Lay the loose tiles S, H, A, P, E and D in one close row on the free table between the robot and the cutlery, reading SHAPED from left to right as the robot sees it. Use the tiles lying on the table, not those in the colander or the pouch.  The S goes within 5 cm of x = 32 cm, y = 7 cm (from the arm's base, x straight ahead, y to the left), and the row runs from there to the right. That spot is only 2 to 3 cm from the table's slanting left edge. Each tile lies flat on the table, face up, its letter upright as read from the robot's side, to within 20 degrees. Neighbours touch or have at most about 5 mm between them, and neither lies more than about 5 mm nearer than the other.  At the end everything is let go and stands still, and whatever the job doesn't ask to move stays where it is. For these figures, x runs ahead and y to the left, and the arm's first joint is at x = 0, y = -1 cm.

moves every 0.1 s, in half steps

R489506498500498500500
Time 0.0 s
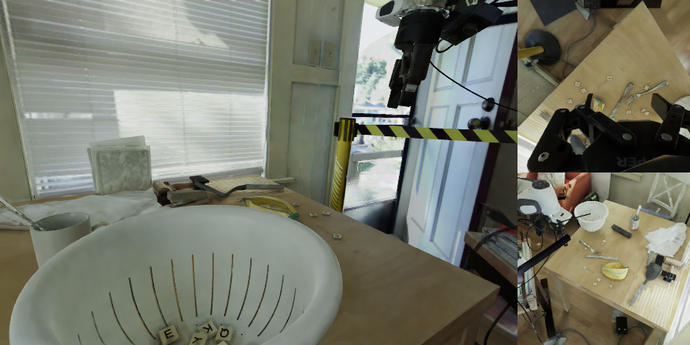C513 R572498383487599503474499403088e681407321

R479512492500494500500
R454528484499484498500
R434538478499476498500
R417548474498474497460
R410550474498474497460
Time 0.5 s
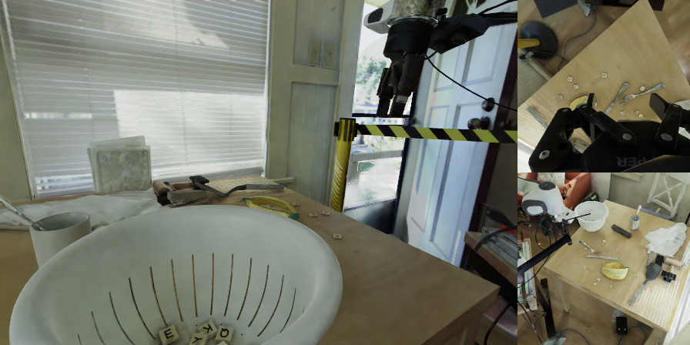C513 R565504379488599502484500401079e675405326

R405550477498476497460
R403548478498476497470
R403548478498476497480
R403548478498478497489
R424536484499482498500
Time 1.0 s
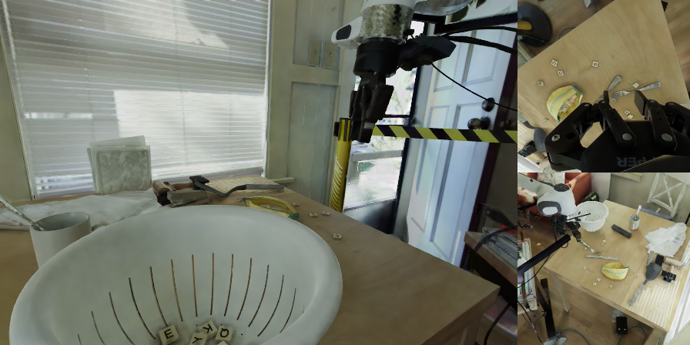C513 R551512374490599500496500400044e659401332

R424536484499482498500
R420538482499482498500
R411542478499480498500
R425534483499484498500
R423538483499482498500
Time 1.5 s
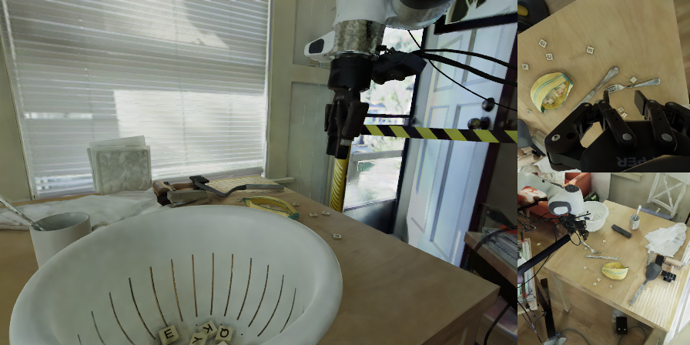C513 R538520370492600499508500400044e643401335

R419540480499482498500
R410544477499480498500
R424536482497484499500
R422540481497482499500
R417542481499482498500
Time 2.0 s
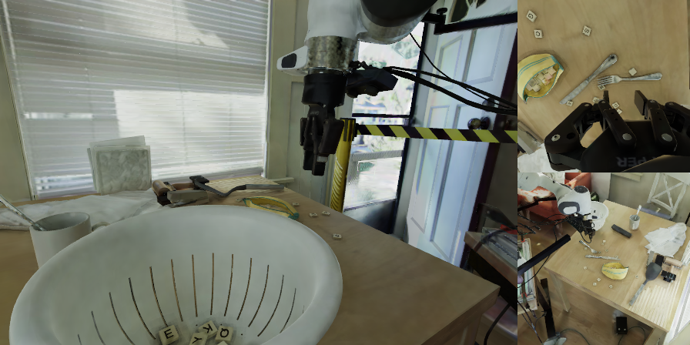C513 R526527366493600499518500402044e629403336

R411546478500480500500
R423538480500484500500
R421542479497482499500
R418544479497480499500
R411546478497478499500
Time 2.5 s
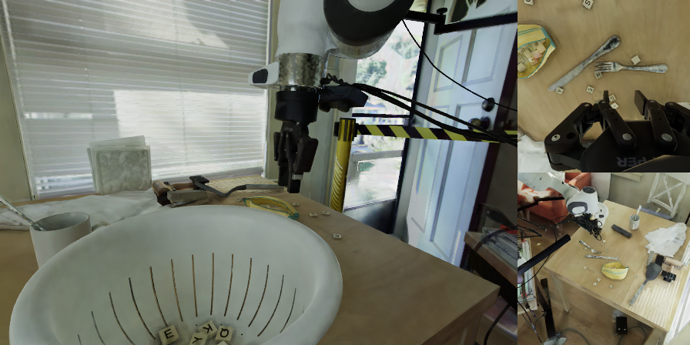C513 R514535362495600498528500404044e615408336

R406552474499476498500
R405556473499472498500
R423546480499478498500
R430544483499476498500
R435544484499474498500
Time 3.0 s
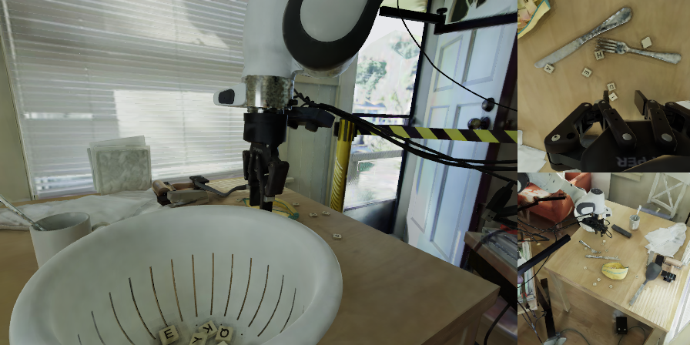C513 R501544358496600498542500409044e602415337

R450530489499478498500
R456532490499476498500
R461532491500474496500
R470526493500480496500
R473526495500478496500
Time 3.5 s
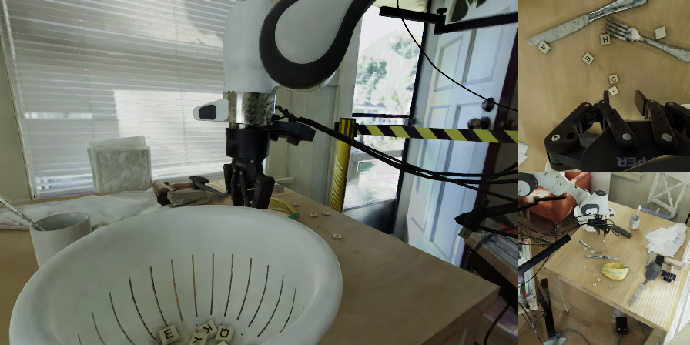C513 R495550356497600498553500415044e595421337

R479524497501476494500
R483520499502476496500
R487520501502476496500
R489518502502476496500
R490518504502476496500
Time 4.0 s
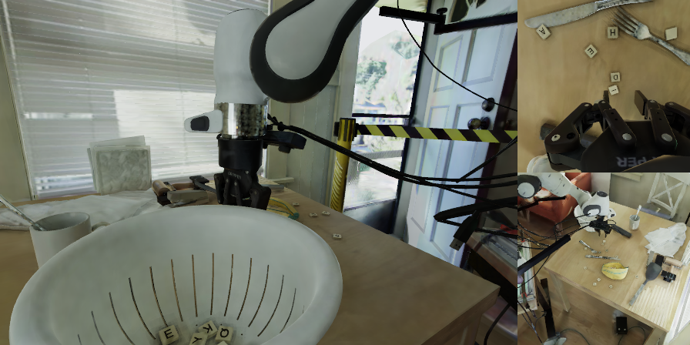C513 R493554355498600499564500423044e592424337

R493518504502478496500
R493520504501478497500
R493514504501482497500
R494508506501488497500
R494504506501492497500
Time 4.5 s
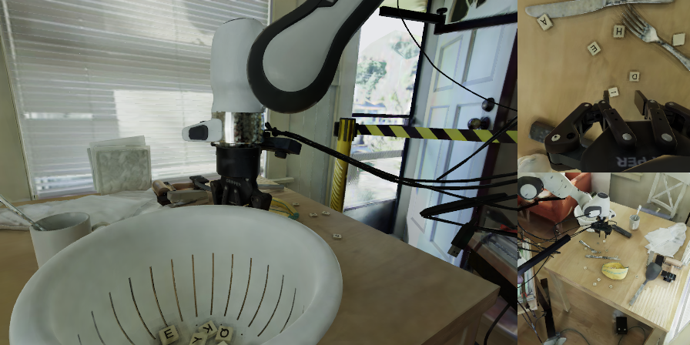C513 R492556355500600500570500429044e590426337

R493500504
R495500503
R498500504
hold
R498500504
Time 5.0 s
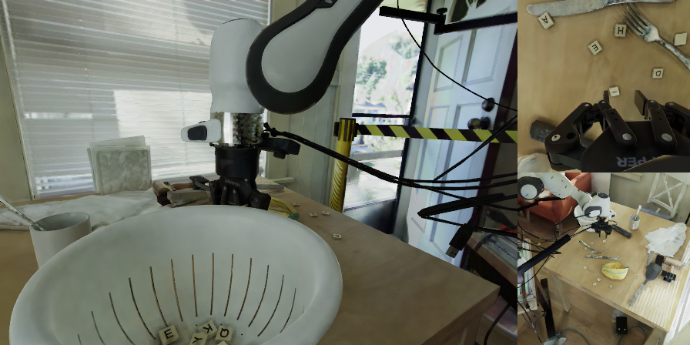C513 R492556355500600500571500429044e590426338

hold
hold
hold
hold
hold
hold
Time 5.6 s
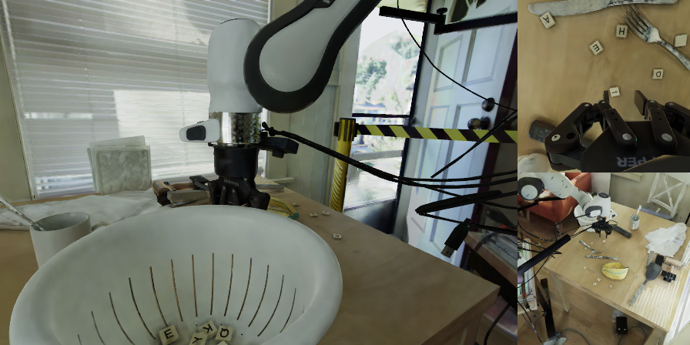C513 R492556355501600500572499430044e589426338

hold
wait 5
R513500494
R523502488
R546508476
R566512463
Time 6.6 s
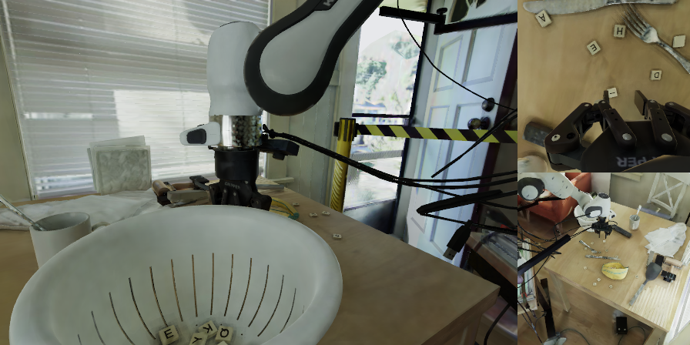C513 R493557354502600499572498431044e589427338

R578512458
R582510458500500504500
R577508461
R571508467503502505500
R558510475503502505500
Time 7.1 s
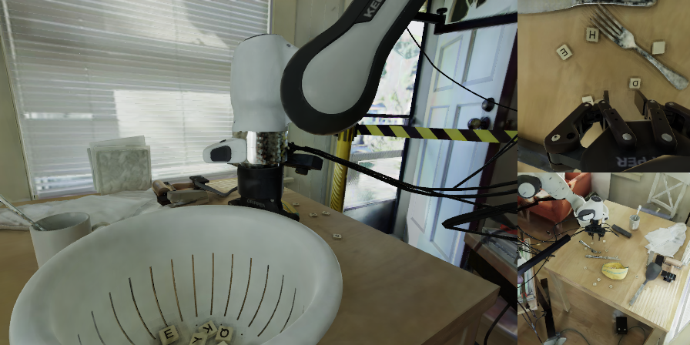C513 R503563348503600498574497433044e592423337

R548512479503504505500
R536514486502504506500
R530514491502504506500
R522512493503504505500
R516512495
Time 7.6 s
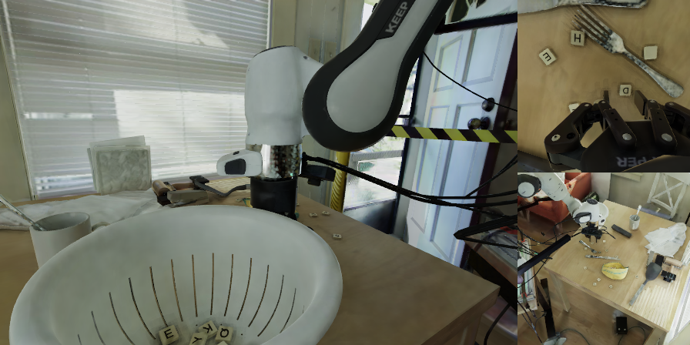C513 R508567345502600499575498433044e593423336

R513512494
R511516495
R511516495
R511516495
R510514496
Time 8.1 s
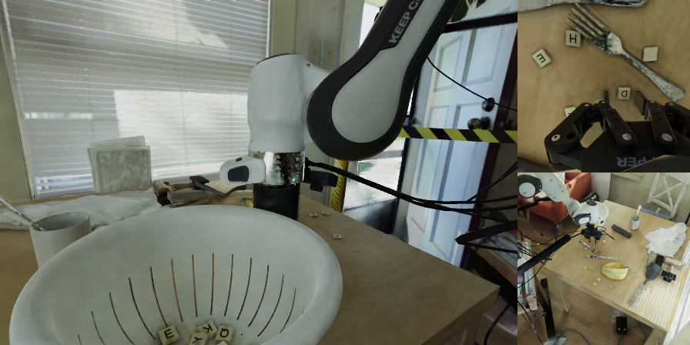C513 R509570345502600499575498434044e592424336

R508512495
R508508495
R508506495
R510504496
R508504497
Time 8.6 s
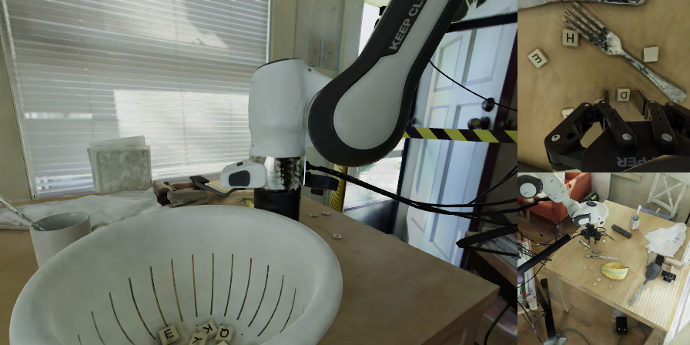C513 R510571345502600499575498434044e591424336

R508504497
R508502497
R508502497
R508500497
R508500497
R508500497
R508500497
R508500497
R508500497
R506498498
R506496501
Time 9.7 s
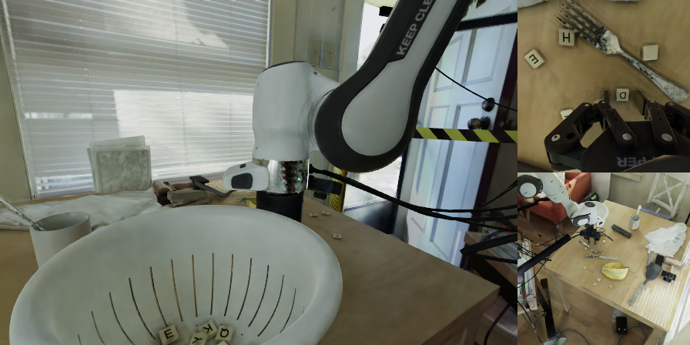C513 R510572344500600500574500432044e591424336

R507496503
R507496503
R507496503
R507496503
R506496501
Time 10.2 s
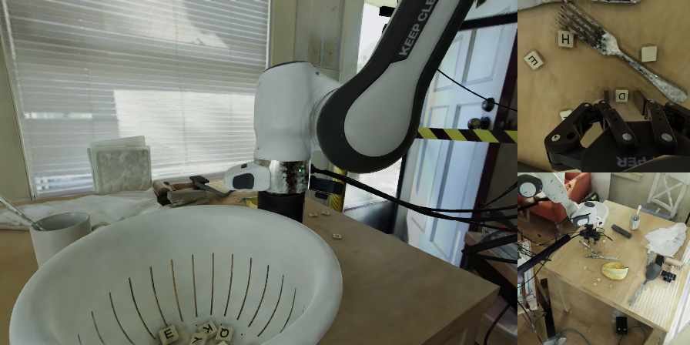C513 R510572344500600500573500432044e591424335

R503496501
R500496500
R498496501
R497496499
R497496499
R497494499
R496494500
R496494500
R497494499
R497496499498498501460
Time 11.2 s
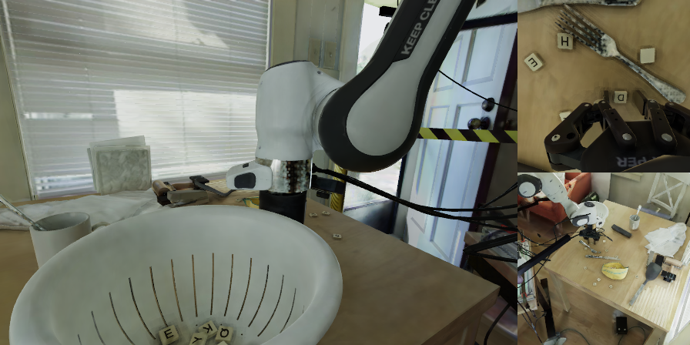C513 R511572344500600500573500432044e592424335

R497496499498498501460
R497496499498498501460
R497498499498498501470
R497498499499498498480
R497498499499498498483
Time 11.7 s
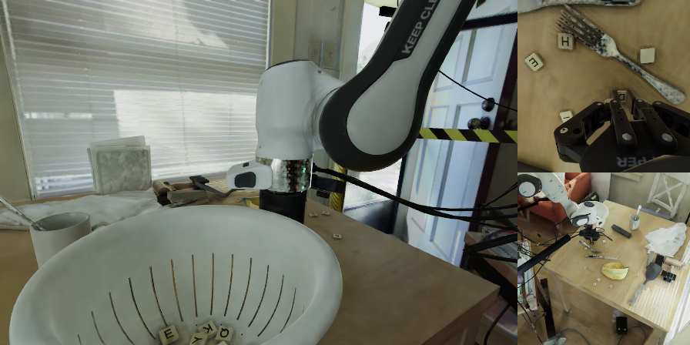C513 R511572344500600500573500432017e592423335

R497498499499498498483
R497498499499498498483
R497486499497502499490
R497474499497506499490
R511450502499518498490
R525430506499530498490
R554432513499536498490
R578438515497536499490
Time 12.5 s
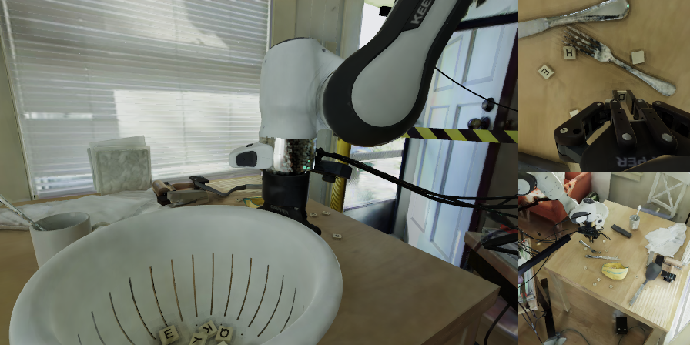C513 R513564346500600501565501424017e597419335

R592452515497534499490
R601466514497532499490
R602478516498532501490
R601484517497532502490
R572488509498524504490
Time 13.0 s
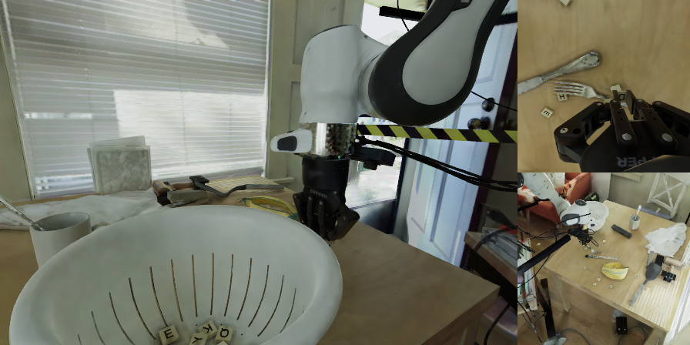C513 R531559351502600501550500413017e609411335

R570490510498524504490
R572492513498528504490
R576492516498530504490
R584496520499534506490
R585498522499540506490
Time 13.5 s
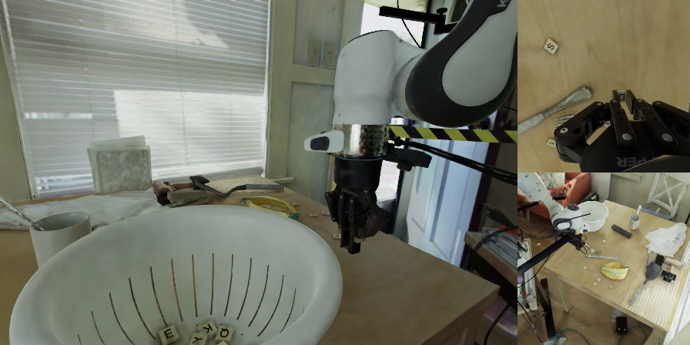C513 R544560354503600500538499407017e616407335

R562496515499530506490
R555500515499532506490
R549502514499536506490
R546508516499542506490
R544514517499544506490
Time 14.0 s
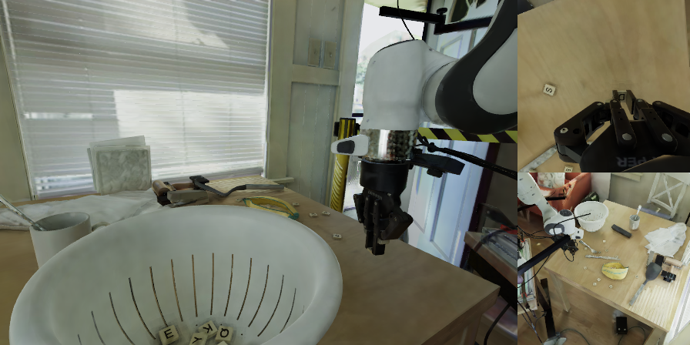C513 R558562357502600500516499401017e621405336

R536516515500546504490
R527516513500546504490
R517516513500546504490
R512518511500546504490
R506520513500542504490
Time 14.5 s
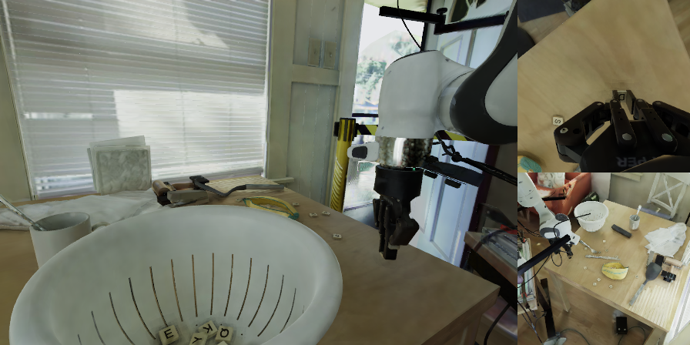C513 R564565358501600499489499401017e621405337

R503522512501538502490
R500522512501526502490
R499524513501516502490
R499522513501510502490
R498522511501506502490
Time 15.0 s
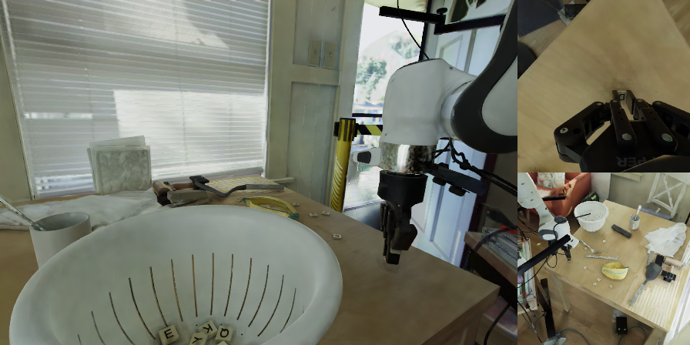C513 R566568358501600499478499403017e619406337

R496520509
R496518509
R495516510
R495514510
R495512510
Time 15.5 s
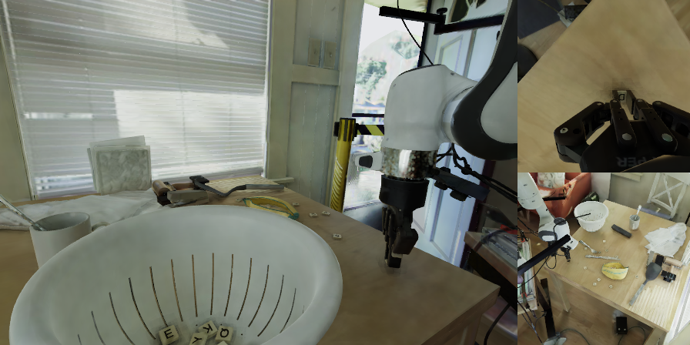C513 R568570359501600500476500403017e617407338

R494510509
R492510510
R491508508
R491508508
R491506508
R491506508
R491506508
R491506508
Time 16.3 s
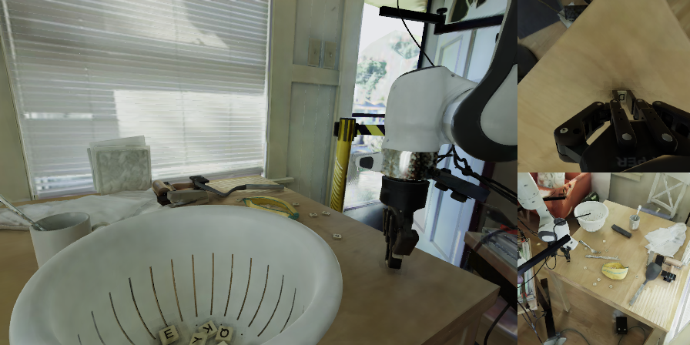C513 R568570359501600500476500403017e616407338

R491506508
R491506508
R493506507
R493504504
R492502503
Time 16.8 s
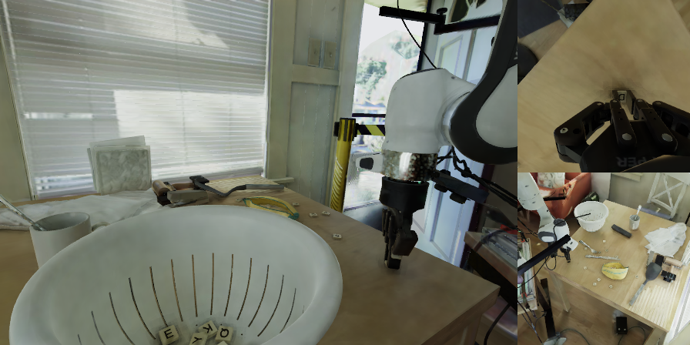C513 R568571360500600500476500403017e616408338

R490502504
R490500504
R490500504
R490500504
R490500504
R490500504
R492500503
R494502502
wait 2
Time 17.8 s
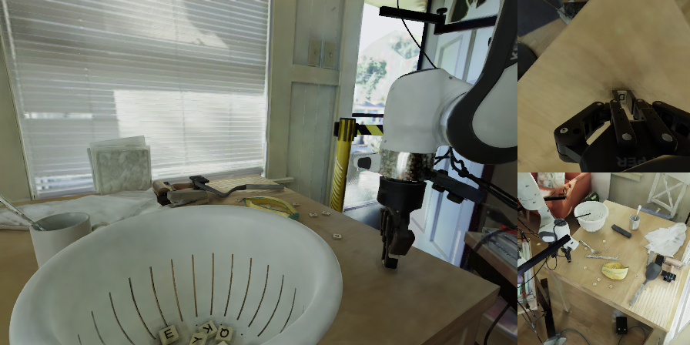C513 R567571360500600500476500403017e615408338

hold
hold
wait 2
R502500499500500500527
R502500499500500500527
R502500499500500500527
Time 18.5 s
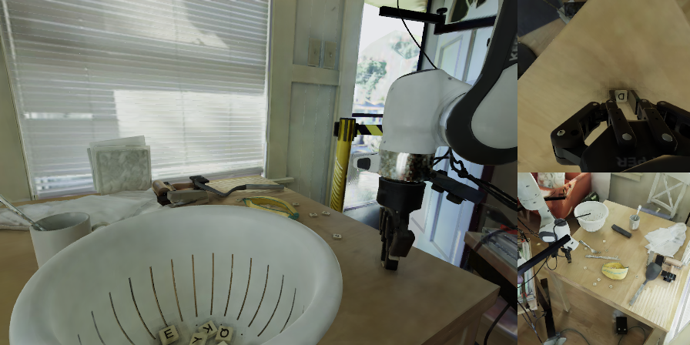C513 R567571360500600500476500403026e615408338

R502500499500500500518
R502500499500500500508
hold
hold
hold
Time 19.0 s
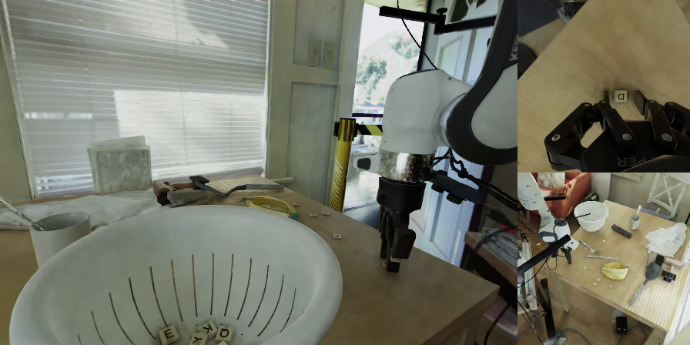C513 R567571360500600500476500403044e615408338

hold
R500486500
R500472500
R486448504
R473424505
R448422507
R428428510498500501500
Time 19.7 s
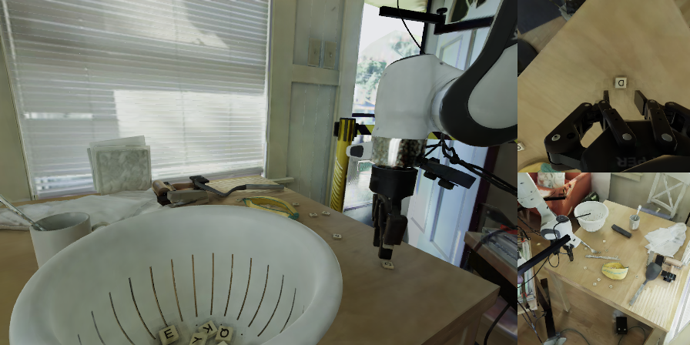C513 R561564362499600500477500403044e620406337

R420442513
R414464517
R410478519
R406492519501500494500
R426502514
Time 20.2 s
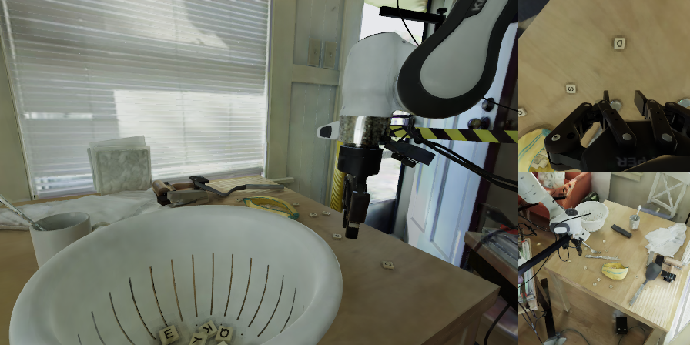C513 R547557365497600499478499402044e620406337

R423508513
R419510514
R406508517500500496500
R424508515
R421508517
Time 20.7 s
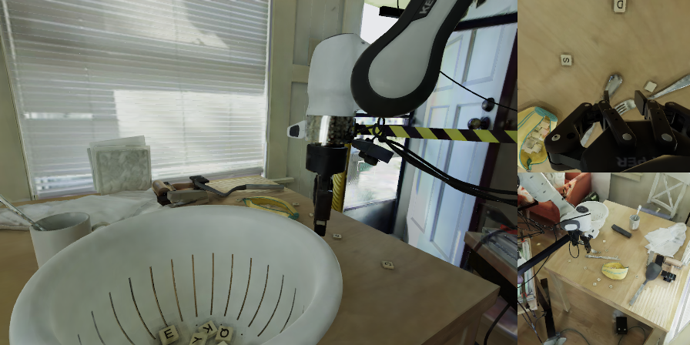C513 R532557367498600500479499402044e610411338

R418508521
R411508523500498496500
R405508525
R400512525
R423512520
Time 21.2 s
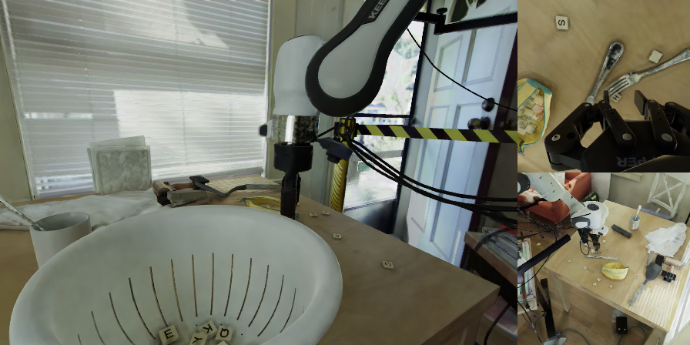C513 R516557371498600500479499402044e601417339

R429518519501498497500
R432522519
R435526517500496496500
R440530517
R450534515
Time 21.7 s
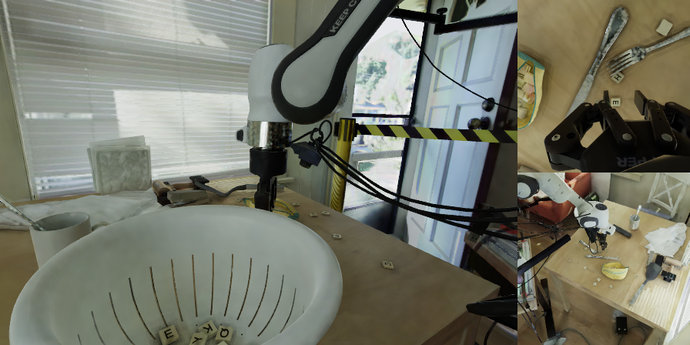C513 R505561373499600500481499402044e593423340

R461536513501496497500
R473536510
R481534507
R484530505
R489526505499498498500
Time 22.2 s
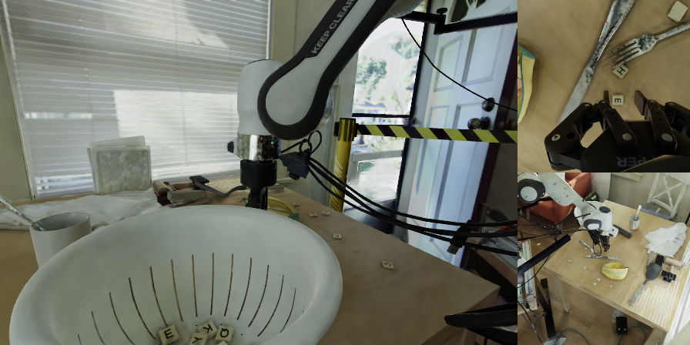C513 R501567374500600499482499402044e588429341

R487522506
R485520507
R485518507
R484518505
R484516505
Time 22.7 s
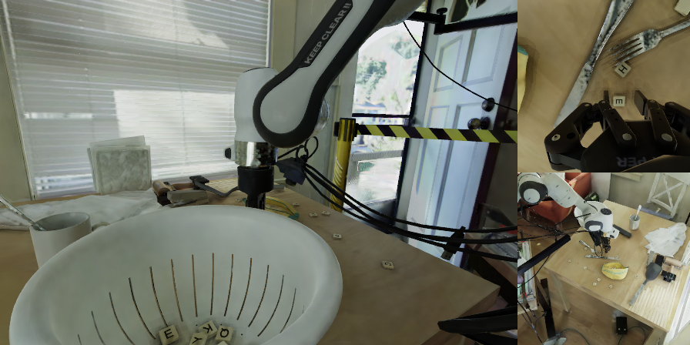C513 R500570374500600499483499401044e586431342

R484514505
R485512507
R487510506
R490508506
R492508505
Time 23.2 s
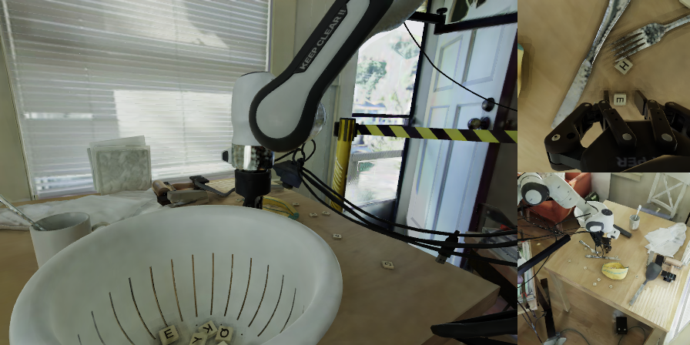C513 R499571375500600499483499401044e585433342

R493506504
R493504504
R495504503
R495502503
R495502503
R495502503
R495502503
R495504503
R497504502
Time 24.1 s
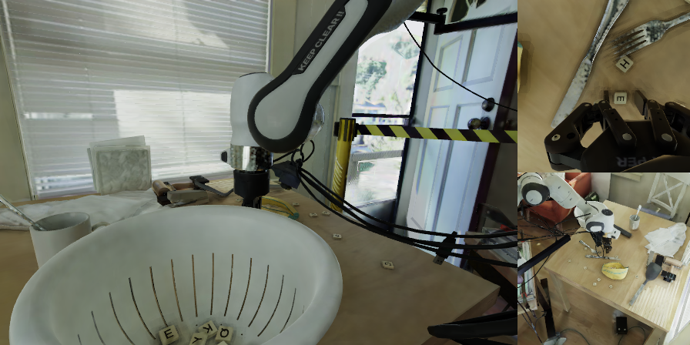C513 R498572375500600499483499401044e585433343

R499504503
hold
hold
hold
hold
R499500503502500499460
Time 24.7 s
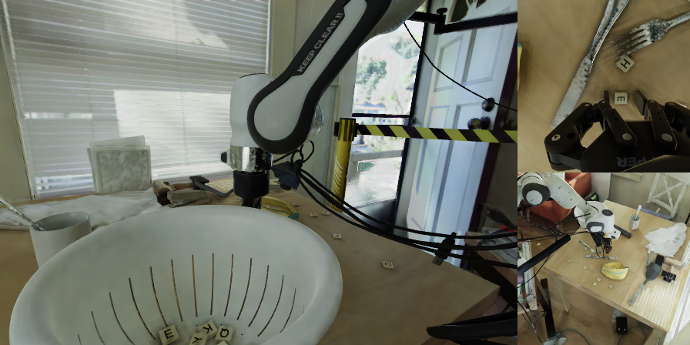C513 R498572375500600499483499401042e584434343

R498500501502500499460
R501500502502500499460
R501500502502500499470
R503502501502500499480
R503502501502500499483
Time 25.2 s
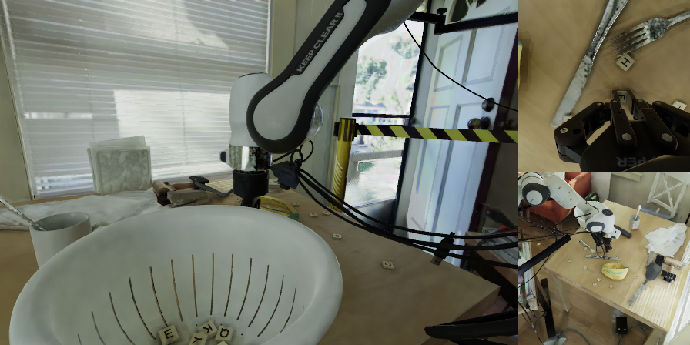C513 R497572375499600499483499401017e584433343

R503488501502504499483
R504476500502508499483
R514452496502524499490
R527430490502540499490
R556424476501548497490
R582426462501548497490
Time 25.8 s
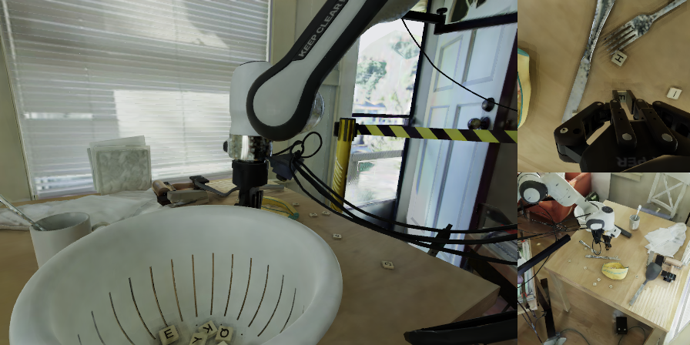C513 R497567376498600500470499405017e586431342

R592440458500542496490
R605456453501542497490
R612466453499544498490
R605474457500540500490
R607478456501540502490
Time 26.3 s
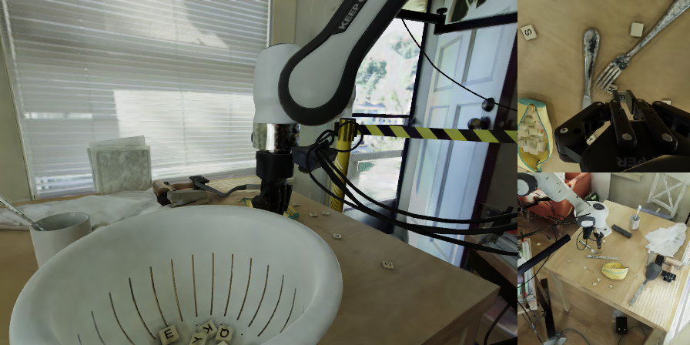C513 R510561369500600499448499415017e595421337

R610480454501542502490
R600482456501538502490
R603482454501540502490
R605482453501542502490
R598482457501540502490
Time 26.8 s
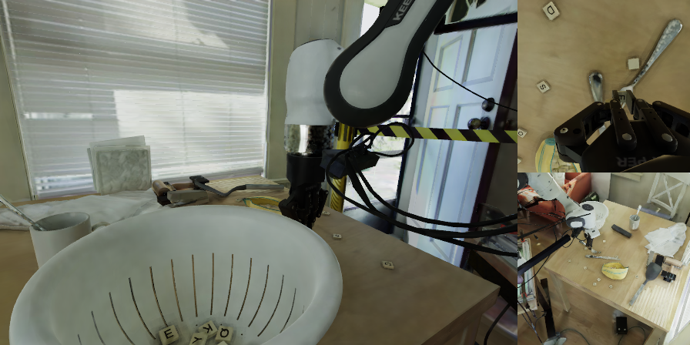C513 R524561363501600500430501429017e602415333

R601482455499540503490
R603480454500542504490
R596482458500538504490
R601486457499542503490
R604490458501546502490
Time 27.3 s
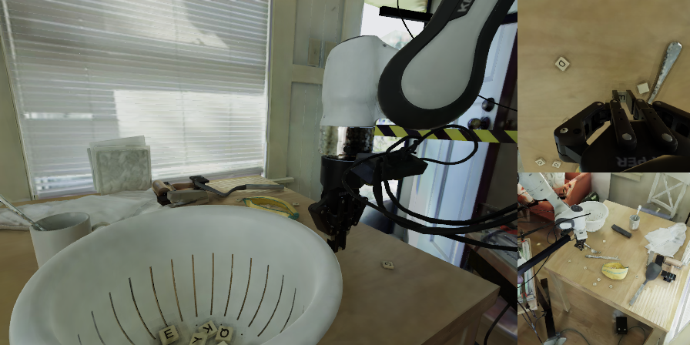C513 R540561356501600499413500450017e611409332

R600496463501552502490
R596500465502554503490
R583504471500554504490
R575508476500554504490
R562510482499556503490
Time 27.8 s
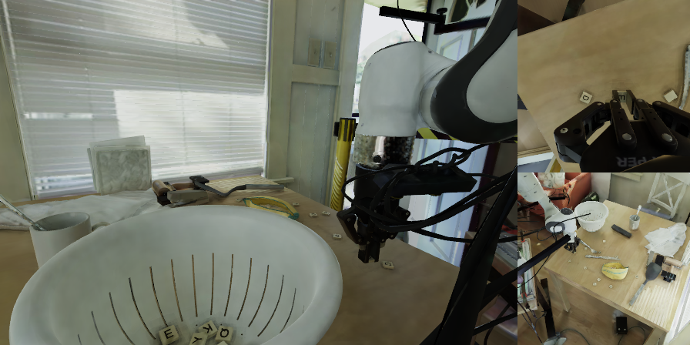C513 R553564352501600501402501481017e616407331

R552512486499556503490
R541510490499558503490
R533512493499558503490
R528514496499552503490
R524516497501544502490
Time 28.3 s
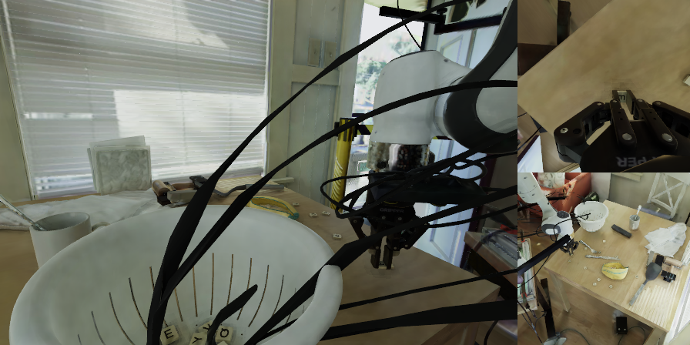C513 R558566352500600500401500511017e616407331

R524516497501530502490
R522516493501518502490
R521516496501510502490
R521514499500506500490
R521512503
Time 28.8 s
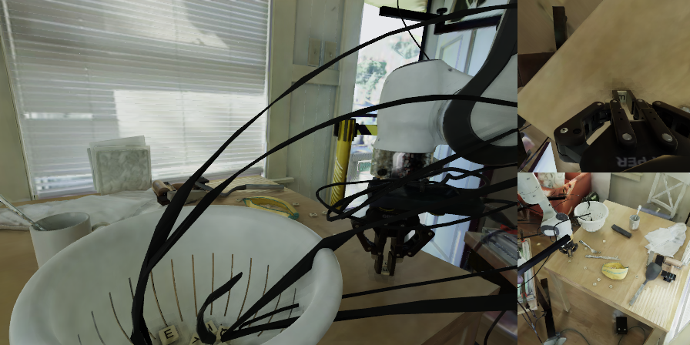C513 R560570352500600500403500523017e613408330

R522510505
R520506506
R519504504
R519502504
R520502502
